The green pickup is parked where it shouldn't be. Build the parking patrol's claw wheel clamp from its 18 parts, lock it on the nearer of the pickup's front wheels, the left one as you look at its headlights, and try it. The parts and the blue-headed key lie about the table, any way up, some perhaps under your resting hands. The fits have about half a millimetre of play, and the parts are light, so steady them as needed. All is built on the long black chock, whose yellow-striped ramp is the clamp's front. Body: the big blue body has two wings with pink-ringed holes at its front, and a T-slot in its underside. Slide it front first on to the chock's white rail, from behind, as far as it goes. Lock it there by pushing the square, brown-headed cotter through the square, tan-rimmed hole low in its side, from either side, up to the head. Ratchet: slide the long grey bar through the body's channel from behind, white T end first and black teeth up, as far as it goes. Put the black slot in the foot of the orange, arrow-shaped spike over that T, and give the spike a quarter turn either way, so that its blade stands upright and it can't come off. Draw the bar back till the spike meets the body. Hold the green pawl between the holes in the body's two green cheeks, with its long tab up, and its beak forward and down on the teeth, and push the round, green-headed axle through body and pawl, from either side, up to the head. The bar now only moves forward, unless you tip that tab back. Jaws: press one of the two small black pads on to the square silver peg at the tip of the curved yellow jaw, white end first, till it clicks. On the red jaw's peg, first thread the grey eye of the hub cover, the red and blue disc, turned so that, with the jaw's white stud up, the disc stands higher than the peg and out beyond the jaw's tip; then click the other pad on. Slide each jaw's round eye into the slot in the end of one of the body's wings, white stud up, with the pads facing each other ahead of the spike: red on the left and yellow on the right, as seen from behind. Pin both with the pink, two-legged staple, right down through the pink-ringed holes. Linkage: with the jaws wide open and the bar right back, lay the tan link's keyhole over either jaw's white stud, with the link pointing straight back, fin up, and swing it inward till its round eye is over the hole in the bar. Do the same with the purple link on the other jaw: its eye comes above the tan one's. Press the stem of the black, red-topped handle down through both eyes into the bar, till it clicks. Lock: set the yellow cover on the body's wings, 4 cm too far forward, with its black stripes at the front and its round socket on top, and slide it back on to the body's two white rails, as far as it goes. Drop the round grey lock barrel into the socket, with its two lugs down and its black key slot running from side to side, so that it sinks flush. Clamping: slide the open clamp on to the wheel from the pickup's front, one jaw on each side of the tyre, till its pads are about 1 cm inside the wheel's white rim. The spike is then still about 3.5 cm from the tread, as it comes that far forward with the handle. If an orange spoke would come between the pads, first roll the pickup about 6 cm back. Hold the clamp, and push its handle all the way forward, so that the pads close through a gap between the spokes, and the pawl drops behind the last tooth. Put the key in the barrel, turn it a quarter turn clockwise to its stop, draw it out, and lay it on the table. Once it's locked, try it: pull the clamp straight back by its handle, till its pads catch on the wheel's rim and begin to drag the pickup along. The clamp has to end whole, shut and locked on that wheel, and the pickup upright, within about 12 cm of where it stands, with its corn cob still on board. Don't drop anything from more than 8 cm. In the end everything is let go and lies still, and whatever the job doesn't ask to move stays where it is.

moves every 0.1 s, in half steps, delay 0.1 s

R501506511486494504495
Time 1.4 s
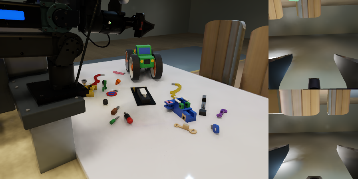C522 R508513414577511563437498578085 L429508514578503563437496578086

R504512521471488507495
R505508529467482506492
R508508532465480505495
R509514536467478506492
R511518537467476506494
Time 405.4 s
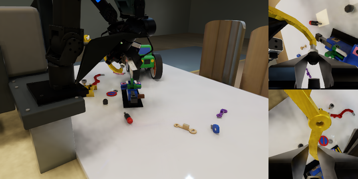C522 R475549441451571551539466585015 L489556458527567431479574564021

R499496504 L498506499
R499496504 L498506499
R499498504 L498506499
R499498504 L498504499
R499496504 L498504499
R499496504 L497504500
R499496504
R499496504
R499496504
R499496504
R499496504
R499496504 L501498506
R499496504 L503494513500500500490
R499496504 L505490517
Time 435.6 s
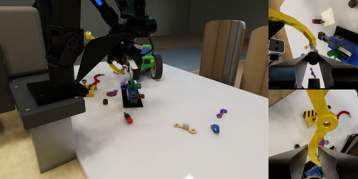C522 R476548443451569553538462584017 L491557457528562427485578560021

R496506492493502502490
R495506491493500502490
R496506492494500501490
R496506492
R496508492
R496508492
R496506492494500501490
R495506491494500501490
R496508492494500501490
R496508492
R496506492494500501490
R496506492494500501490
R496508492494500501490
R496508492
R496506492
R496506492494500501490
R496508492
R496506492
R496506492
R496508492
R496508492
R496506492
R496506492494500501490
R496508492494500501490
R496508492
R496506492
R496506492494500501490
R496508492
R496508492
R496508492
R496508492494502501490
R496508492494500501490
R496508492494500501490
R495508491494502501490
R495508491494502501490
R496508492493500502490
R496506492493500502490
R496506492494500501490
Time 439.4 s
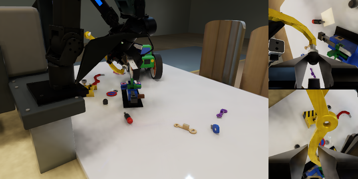C522 R476548443451569553538462584017 L491557457528562427485578561021

R496506492
R496506492
R496506492494502501490
R496506492494502501490
R496506492
R496506492
R496506492
R496506492 L500500500499504502490
R496506492 L500500500496510505490
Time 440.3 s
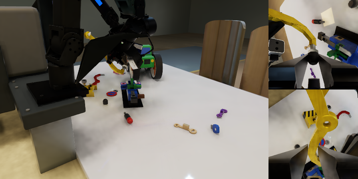C522 R476548443451569553538462584017 L491557456528562427485578561021

R498506493 L502498501495512506490
R498506493 L500496503493512505490
R498504496 L502494507493510505490
R498504496 L504492508493508502490
R498504493 L506490512496504499490
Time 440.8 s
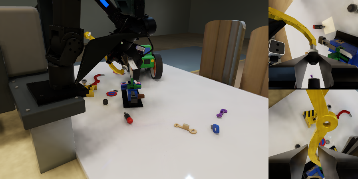C522 R476548442452570553539463584017 L491557456518561423485579559021

R498504493 L509486518
R499506492 L510488516
R498508490493500502490 L512488517
R499510489492500501490 L514488521
R497510487490500502490 L514488521
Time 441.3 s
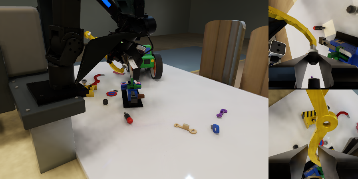C522 R476547443452569554538460584017 L491556457515560422485580559021

R496512486490502502490 L512490517
R495514483489502504490 L510492513
R495514483487502503490 L510494513
R495514483487502503490 L510494513
R495514483487502503490 L510494513
R495514483487502503490 L510494513
R495514483487502503490 L510494513
R495514483487502503490 L510494513
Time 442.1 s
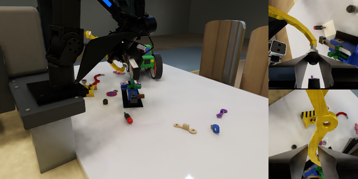C522 R476547444452568555537459583017 L491556458515560421485580558021

R495514483487502503490 L513494513
R505512491493502497490 L507486498493500497490
R518518494493504489492 L500472474486504499490
R519518495493504489492 L497472472484504500490
R521516496494504488492 L496474473483502502490
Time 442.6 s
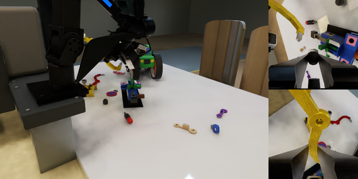C522 R473546442447566553539464585015 L493559464518566427486575564021

R521516496494504488490 L497474472482502501490
R521516496494504488490 L495474471482502501490
R521516496493504489490 L495472471483502499490
R523516498493504489490 L495472471482502501490
R518514497493502489490 L499470473483502499490
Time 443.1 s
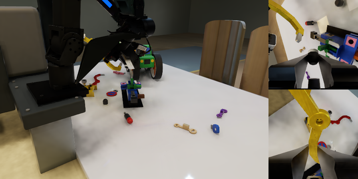C522 R473547442447567553539464585015 L493559464518566427486575564021

R518514497493502489490 L499468473483502499490
R518514497495504491490 L499468473483502499490
R518514497495504491490 L499468473483502499490
R518514497495502491490 L499468473483502499490
R517514495495502491490 L500468472483502499490
R517514495495502491490 L499472476484502500490
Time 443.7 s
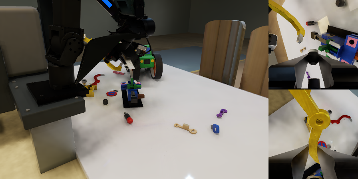C522 R473547442448567553539464585015 L493558463518565426486576563021

R517512498495502491490 L501480483487502500490
R515512497495502491490 L499484486490500500490
R518512497495504491490 L499486486490500500490
R518514497495504491490 L499488489490500500490
R518512497495502491490 L502486488491500498490
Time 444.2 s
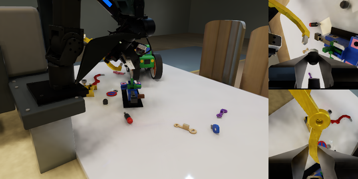C522 R473547442448567553539464585015 L492557462517563424486577562021

R517512495495502491490 L502486488491500498490
R515512497495502491490 L502486488490500500490
R515514497495502491490 L500486487490500500490
R517514495495502491490 L500486487490500500490
R518512497495504491490 L500486487490500500490
R515512497495502491490 L499486489490500500490
R515514497495502491490 L499486489490500500490
R517514495495504491490 L499486489490500500490
R517512495495504491490 L500486487490500500490
R517512495493502492490 L500486487490500500490
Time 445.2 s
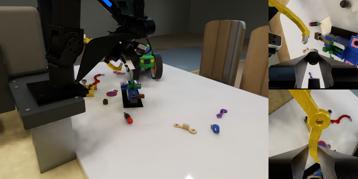C522 R473547442448567553539463585015 L493557462517563424486578561021

R515512497493502492490 L499490492493500499490
R515514497495502491490 L499490492
R517514495495504491490 L499490492
R517514495495504491490 L499490492
R517512495493502492490 L499490492
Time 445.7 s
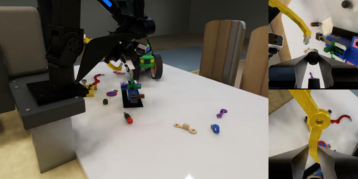C522 R473547442448567553539463585015 L493557461517562424486578561021

R515512497493502492490 L499490492
R517512498495502491490 L501492493
R517512495495504491490 L499494494
R517514495495504491490 L501494496
R517514495495502491490 L501494496
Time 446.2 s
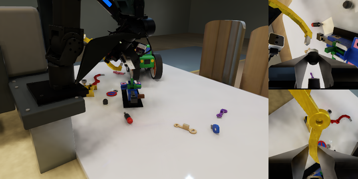C522 R473547442448567553539463585015 L492556461517561423486579560021

R515512497493502492490 L501494496
R515512497493502492490 L502494494
R518512497493504492490 L502494494
R517514495493504492490 L501494496
R515514497493502492490 L500496497
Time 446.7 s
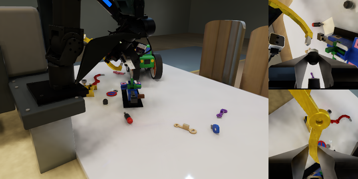C522 R473547442448567553539463585015 L493556461517561423487579559021

R515514497495502491490 L500496497
R517512495495502491490 L501496496
R517512495495504491490 L501496496
R517512495495504491490 L501496496
R515514497493502492490 L500496497
R515514497493502492490 L500496497
R517512495495502491490 L500496497
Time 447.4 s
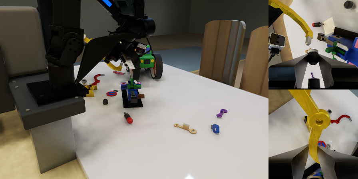C522 R473547442448567553539463585015 L493556461517561422486580559021

R517512495495504491490 L500496497
R517512495493502492490
R517512495493502492490
R514512496493502492490
R514512496495502491490
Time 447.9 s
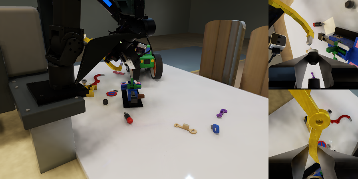C522 R473547442448567553539463585015 L493555460518560422487580559021

R517514495495504491490
R517514495495504491490
R515512497495502491490
R515512497493502492490
R517512495495502491490
R517512495495504491490
R517512495495504491490
R515514497495502491490
R515514497493502492490
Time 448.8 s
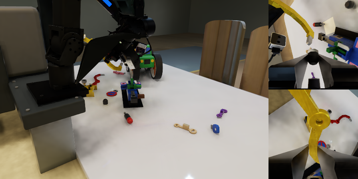C522 R473547442448567553539463585015 L493555460518560422487580558021

R517514495493502492490
R518512497495504491490
R515512497495504491490
R515512497495502491490
R517512495493502492490
R517514495493502492490
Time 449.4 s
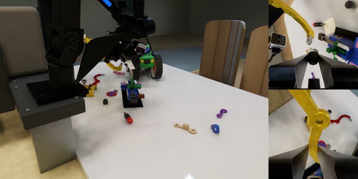C522 R473547442448567553539463585015 L493555460518560422487580558021

R517514495495502491490
R515512497495502491490
R515512497495502491490
R517512495495504491490
R517512495495504491490
R517514495495502491490
R515514497493502492490
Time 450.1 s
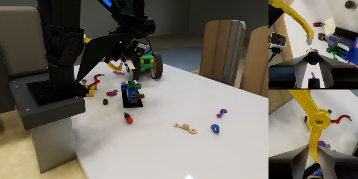C522 R473547442448567553539463585015 L493555460518560422487580558021

R515514497493502492490
R518512497495502491490
R517512495495504491490
R515512497495502491490
R515512497495502491490
R517512495495504491490
R517512495493504492490
R517514495493502492490
R515514497495502491490
R515512497493502492490
R517512495495504491490
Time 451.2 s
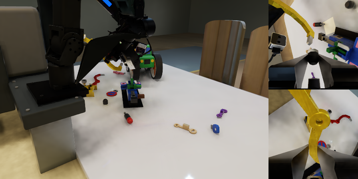C522 R473547442448567553539463585015 L493555460518560422487580558021

R517512495495504491490
R515512497495502491490
R515514497493502492490
R518514497493502492490
R518512497493502492490
R515512497495502491490
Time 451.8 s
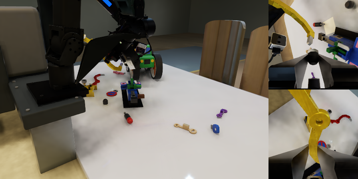C522 R473547442448567553539463585015 L493555460518560422487580558021

R514512496495502491490
R517514495495504491490
R517514495495504491490 L496496502504498498490
R517512495495502491490 L492490504507496498490
R517512495493502492490 L494488508511494496490
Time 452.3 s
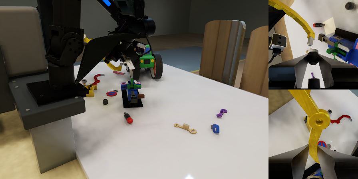C522 R473547442448567553539464585015 L492555460518560422486580559021

R515512497495502491490 L492490509514492496490
R515512497495502491490 L492492509514492496490
R517512495495504491490 L495492509514492496490
R517512495495504491490 L499498507510496498490
R515514497495502491490 L501502506507498498490
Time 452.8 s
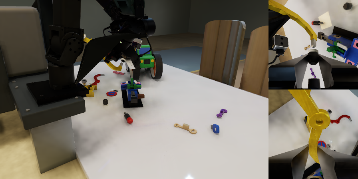C522 R473547442448567553539463585015 L489551461524565428485576564021

R515514497493502492490 L501504506
R517514495493504492490 L502504504
R518512497495504491490 L505504504
R517512495495502491490 L503504505
R515512497495502491490 L502504504
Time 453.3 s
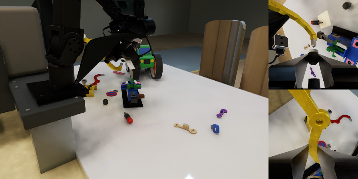C522 R473547442448567553539463585015 L489551461524566429486575564021

R515512497495502491490 L502504504
R517512495495504491490 L502504504
R517512495495504491490 L502502504
R517514495495502491490 L502504504
R515514497493502492490 L502502504
R515514497493502492490
R517512498495504491490
R518512497495504491490
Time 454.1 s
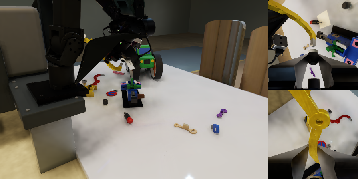C522 R473547442448567553539463585015 L489551461525566429486575565021

R518512497495502491490
R517514495493502492490
R515514497495502491490
R515512497495502491490
R517512495495502491490
R513510497495502493490
R504502498498500499490
R501500498500500500490
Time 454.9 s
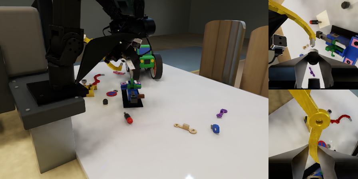C522 R473547442447567553539463585015 L489551462525567430485574566021

R503502500
R510506498498502493490
R511510496496502492490
R513510497495502493490
R513510497495502493490
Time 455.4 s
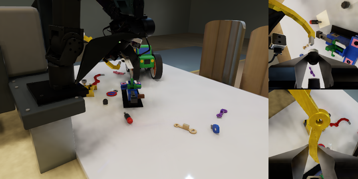C522 R472545442446564554539463584015 L489551462525567430486574566021

R513510497495502493490
R513512497495502493490
R513512497495502493490
R513510497495502493490
R514510499496502492490
R513510497495502493490
R513510497496502492490
R513510497495502493490
R514512499495502493490
R514512499495502493490 L495500496
R513510497496502492490 L489498494503496500490
R513510497496502492490 L489498494
R513510497496502492490 L492496494504496501490
R513512497495502493490 L488498493504496501490
R513512497495502493490 L487498494504496501490
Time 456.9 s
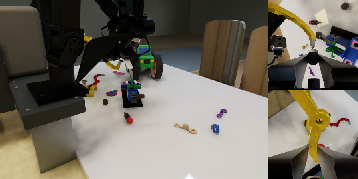C522 R472545442445564554539463584015 L487551461526568432485573567021

R513510497496502492490 L494498498
R513510497496502492490
R514512499495502493490
R513512497495502493490
R513512497495502493490
